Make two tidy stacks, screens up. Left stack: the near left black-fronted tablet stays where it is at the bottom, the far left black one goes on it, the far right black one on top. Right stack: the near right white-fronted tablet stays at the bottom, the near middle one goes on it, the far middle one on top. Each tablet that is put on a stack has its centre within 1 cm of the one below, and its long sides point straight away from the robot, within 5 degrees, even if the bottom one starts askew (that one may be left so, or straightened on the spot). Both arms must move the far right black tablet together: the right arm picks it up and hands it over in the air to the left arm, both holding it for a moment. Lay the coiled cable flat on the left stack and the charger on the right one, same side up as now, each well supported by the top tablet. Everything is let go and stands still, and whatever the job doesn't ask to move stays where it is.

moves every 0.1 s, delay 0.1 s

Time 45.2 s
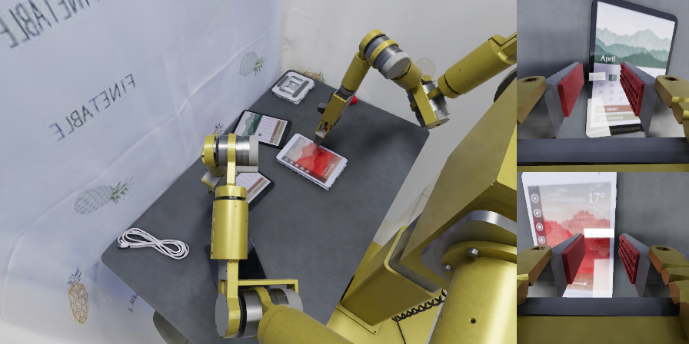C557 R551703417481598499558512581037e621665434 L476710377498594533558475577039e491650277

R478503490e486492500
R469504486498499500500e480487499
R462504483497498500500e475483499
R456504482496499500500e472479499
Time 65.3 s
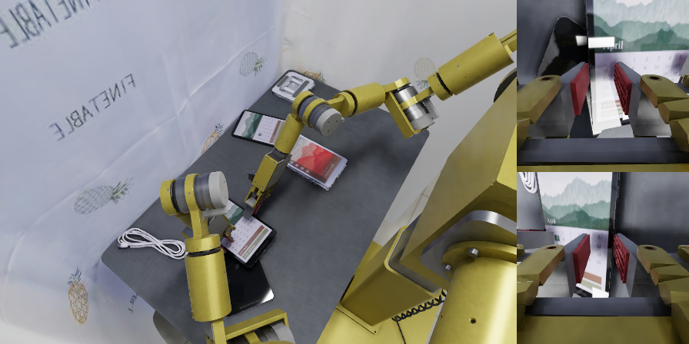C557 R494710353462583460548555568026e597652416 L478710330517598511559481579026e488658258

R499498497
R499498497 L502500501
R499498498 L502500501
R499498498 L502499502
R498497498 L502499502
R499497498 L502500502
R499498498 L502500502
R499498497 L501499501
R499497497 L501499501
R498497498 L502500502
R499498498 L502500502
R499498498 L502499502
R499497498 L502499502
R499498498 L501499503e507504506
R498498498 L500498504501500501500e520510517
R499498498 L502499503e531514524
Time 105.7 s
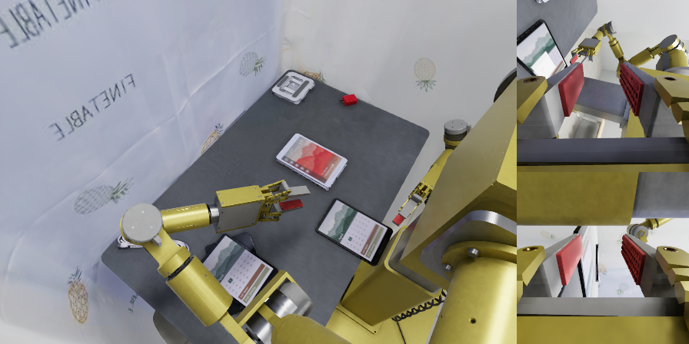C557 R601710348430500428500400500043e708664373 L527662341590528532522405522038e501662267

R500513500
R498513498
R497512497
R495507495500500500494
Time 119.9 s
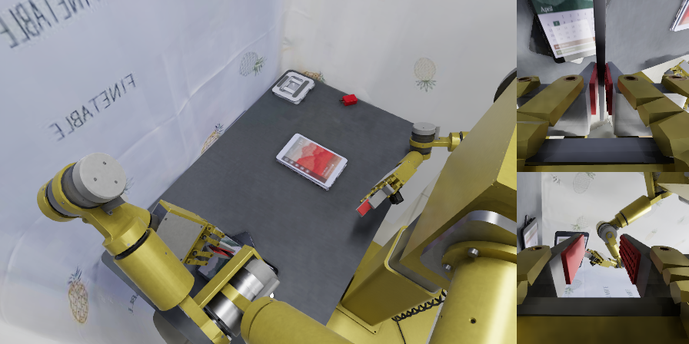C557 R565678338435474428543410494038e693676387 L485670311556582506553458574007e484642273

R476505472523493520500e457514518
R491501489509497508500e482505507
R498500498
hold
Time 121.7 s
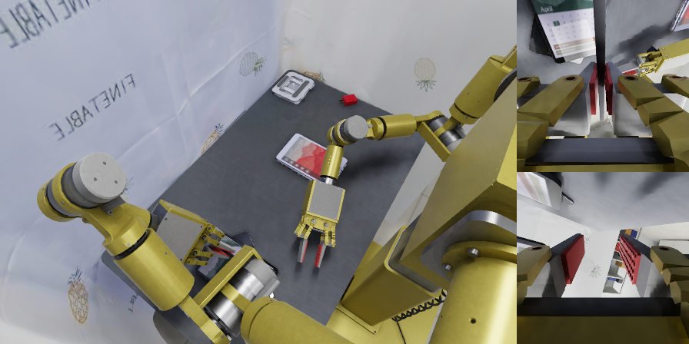C557 R530704315473538411592537488038e628676410 L485670311556582506553458574007e484642273

R446514530540481536500e444462515
R447506534536482532500e453462512
R454500533531484525500e462466508
R464496527523488518500e473473505
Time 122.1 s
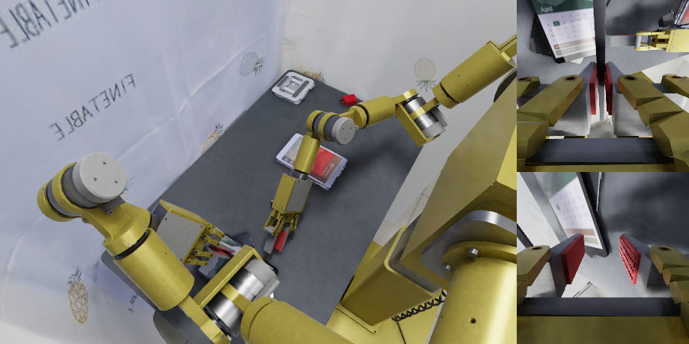C557 R508709328467568434559569543038e606662416 L485670311556582506553458574007e484642273

R478495516513493511500e485484503
R492498506505498504500e495494501
hold
hold
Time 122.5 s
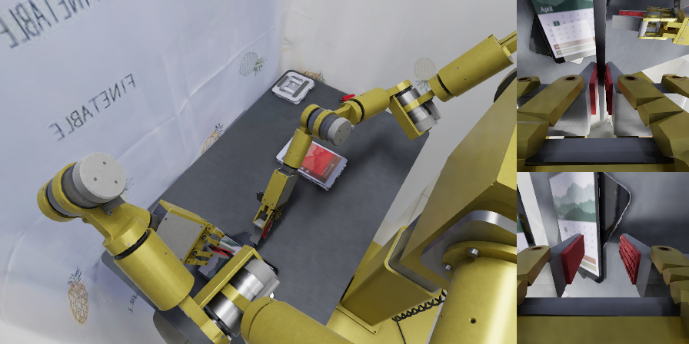C557 R500708334463574444545567559038e600655417 L485670311556582506553458574007e484642273

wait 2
L499501501e502501502
L498505505501499500494e506502506
L498510508502499501494e512504512
L499514509e517505517
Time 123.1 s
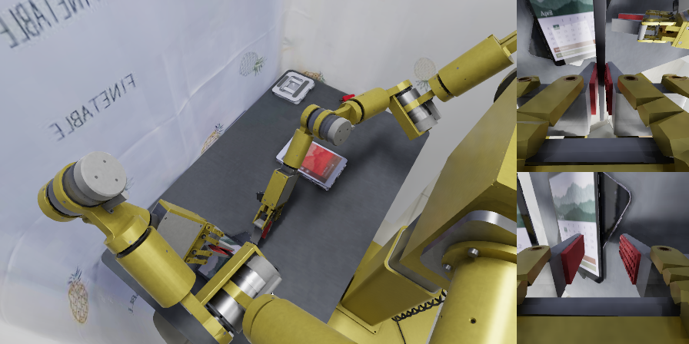C557 R500708334463574444545567559038e600655417 L484671313555583508553458573007e486643275

L501516509501499500494e520504520
L505517507e523505521
L509517504499500499494e523504520
L511515502e521502518
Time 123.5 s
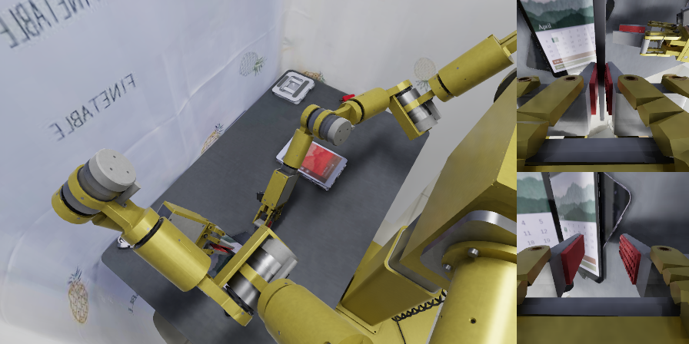C557 R500708334463574444545567559038e600655417 L484678316554583509553457573007e494644283

L510511500499501498494e517501514
L507507500e510500508
L503502500e504500503
hold
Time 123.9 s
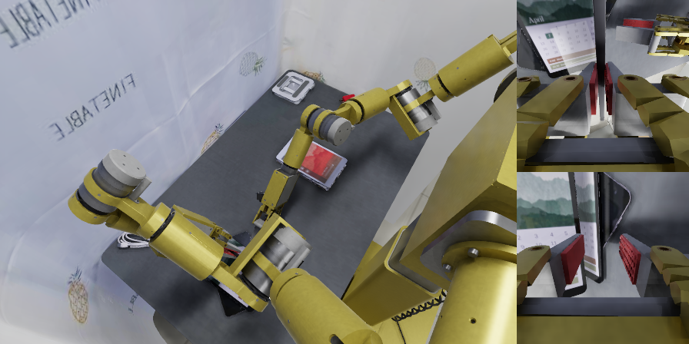C557 R500708334463574444545567559038e600655417 L487683316556582507553457573007e500645288

hold
hold
hold
R498505497500500500488 L500502500
R496509494500500500488 L500505499
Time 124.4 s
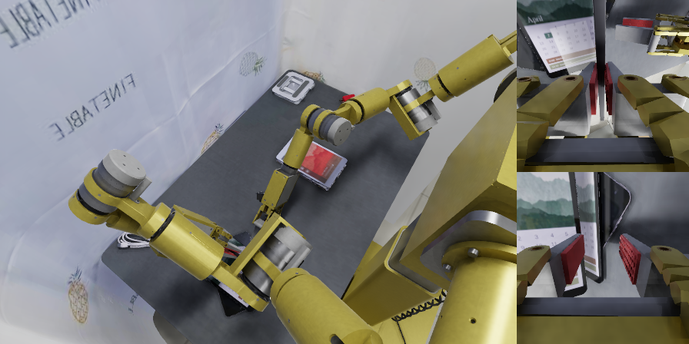C557 R500709334463574444545567559037e600655417 L487683316556582507553457573007e500645288

R495510493500500500478 L500505499
R496510493500500500489e501506481 L501505499
R496510493500500500485e502507480 L501505499e493509486
R496510491499500500493 L500506499e491510483
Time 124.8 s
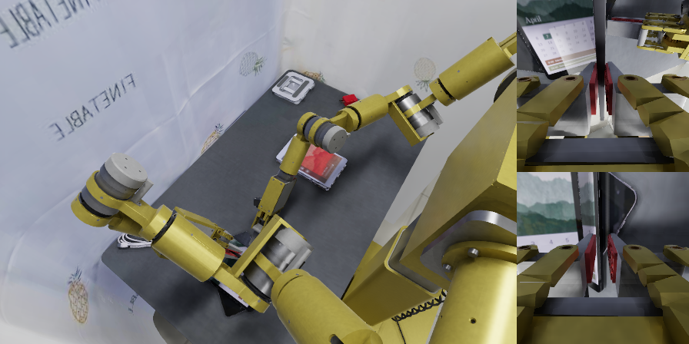C557 R498713331463574444545567559011e599656412 L488684316557582508553457573007e500646287

R497507495500500500490 L499507497
R499504497 L501507500
R499502498 L501506501499500500514
L500505500e492506486
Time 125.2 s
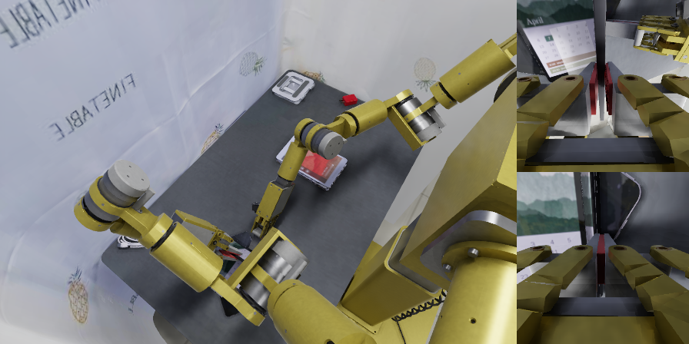C557 R497715329463574444545567559000e599657409 L488687315557582507553457573007e498649282

L498506497500500500511e488508480
L494509491
Re502503495 L494509491500500500507
Re502503495 L495509491500500500507
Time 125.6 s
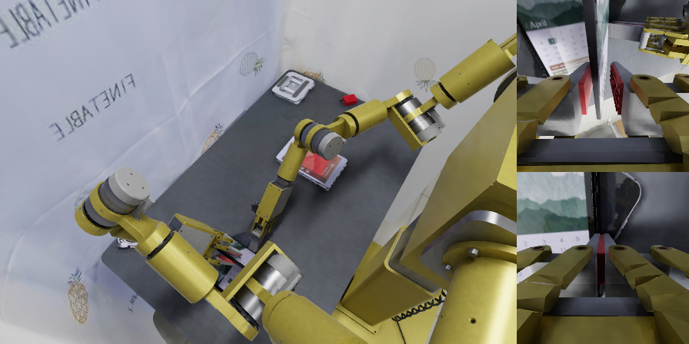C557 R496715329463574444545567559000e599657409 L487690314556582507553457573019e495652277

L495510492499500500513e490506479
L495511493499500500509e488506477
L495512491499500500512
L496512493500500500508
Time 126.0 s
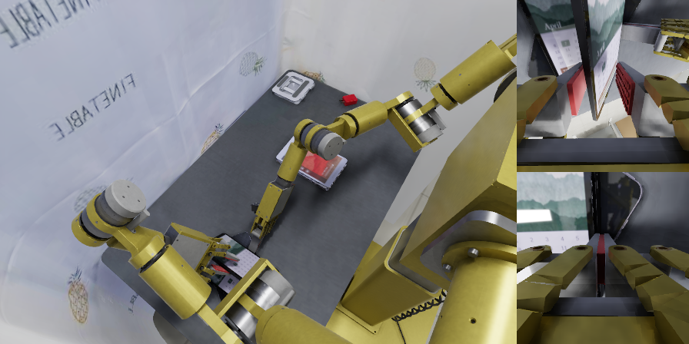C557 R496715329463574444545567559000e599657408 L484694311556582507553458574031e492654270

L497512494500500500512
L498512495500499500508e496505484
L498513496500500500511e495504484
L498514495499500500507
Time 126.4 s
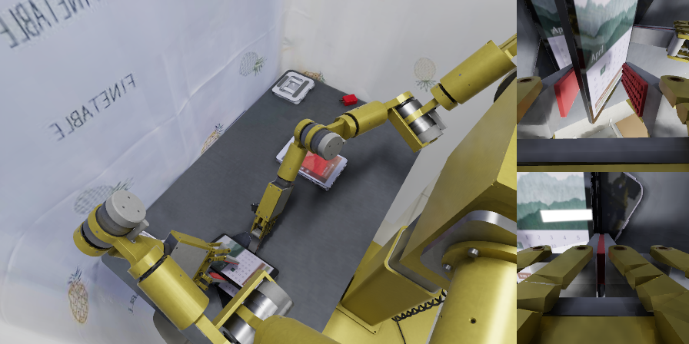C557 R496715329463574444545567559000e599657408 L483699309556582508553457573043e491656265

L499513497499500500511
L500513498500500500507
L501512499500500500509
L501511499500500500506
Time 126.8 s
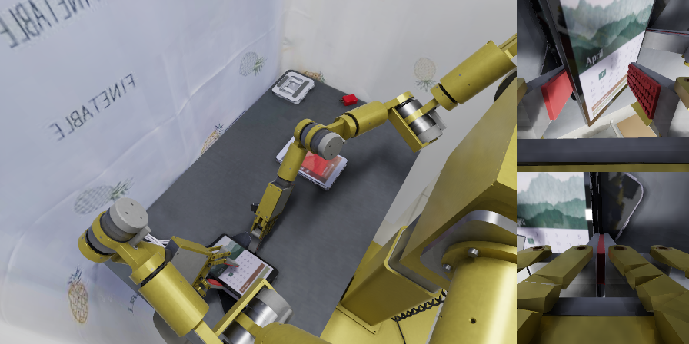C557 R496715329462574444545567559000e599657408 L483705308556582507553458574054e491657262

L501511500500500500508
L501511500500500500505
L499508498500500500505e497501492
L498505495e496500491
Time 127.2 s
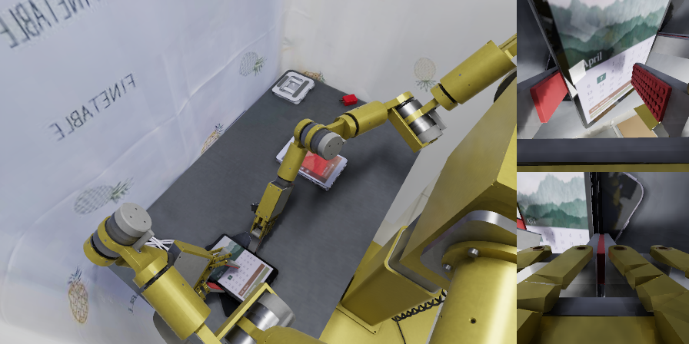C557 R496715329462574444545568559000e599657408 L483709308556583507553458573062e492658261

L497503493
L496501494
R501498502500500500514 L496497495
R502495503500500500509 L496494495
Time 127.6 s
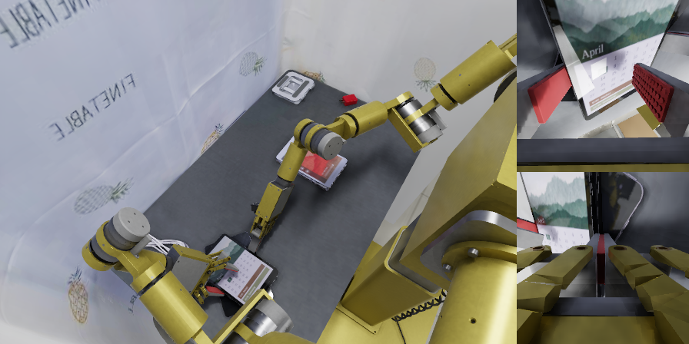C557 R496715329463574444545567559000e599657408 L482710306556582507553458573063e490659258

R503491504500500500521 L497492497
R503489505500500500514 L499490499
R503488506500500500525 L500489500
R503488506500500500518 L499488500
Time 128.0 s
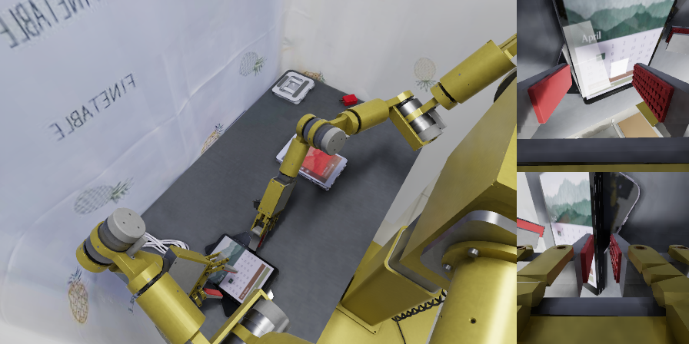C557 R498712331463574444545567559020e600657409 L481707304556582506553458573063e490658258

R503488505500500500526 L499488500
R504488505500500500517 L499489500
R502493504500500500511 L500494500e495497497
R500498501 L500498500e496498495
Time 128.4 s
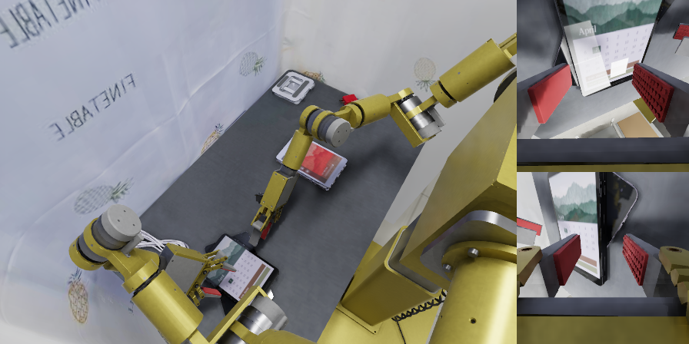C557 R499707333463574444545567559046e600657411 L481702304556582507553458573063e489656259

hold
hold
hold
R498501507501502500500e501501501
R494503525502506498500e502501503
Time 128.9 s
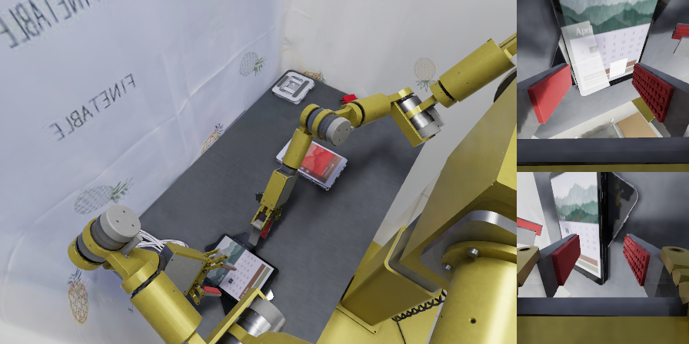C557 R499707333463574444545567559047e600657412 L481702304556582507553457573063e488656258

R491505551504512494500e503501505
R489507576506520491500e503501507
R492507598508526489500e505502508
R501508617508531487500e506502510
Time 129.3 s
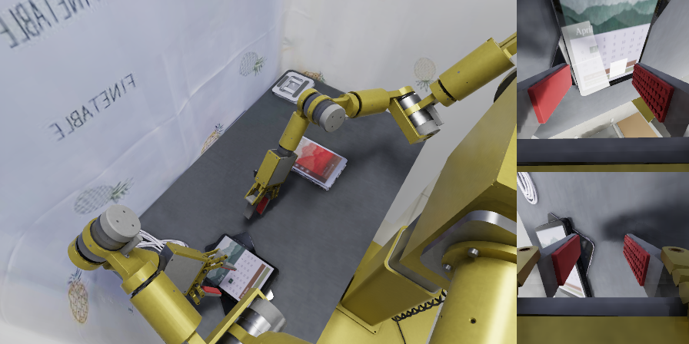C557 R496710359460582459565557551047e602658414 L481702304556582507553457573063e488656258

R514506631508538486500e508503511
R533505641508543484500e508503511
R553502640507546483500e508503510
R573499632506550483500e508502510
